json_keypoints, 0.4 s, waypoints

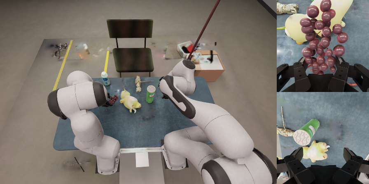R 332 -157 308, 10 26 -96, -98 -14 -14, 85. L 390 236 77, 3 -64 -77, -100 -3 -1, 56. Camera -134 31 1109, 51 -3 -86, -5 -100 0
{"right": {"points": [319.7, -188.2, 422.7, 383.5, -149.6, 315.1, 280.7, -164.3, 300.0]}, "left": {"points": [386.7, 312.4, 169.3, 351.7, 234.9, 76.4, 427.8, 237.3, 76.9]}}

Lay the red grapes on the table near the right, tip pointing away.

{"right": {"points": [327.4, -188.8, 414.7, 395.7, -107.4, 338.2, 305.7, -140.0, 295.1]}, "left": {"points": [387.0, 308.9, 234.1, 354.9, 218.6, 159.8, 388.8, 223.4, 148.1]}}
